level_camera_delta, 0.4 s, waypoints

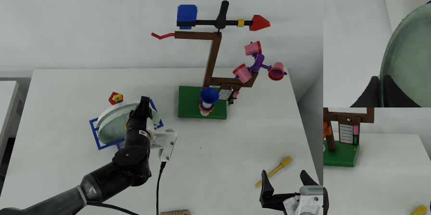R 299 699 204, 1 34 94, 100 -2 -1, 88. L -54 658 368, -1 52 86, -23 83 -50, 2. Camera 912, 0 87 50, 100 0 0

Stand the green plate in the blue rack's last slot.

R500500500500500500501 L499522500498500502498
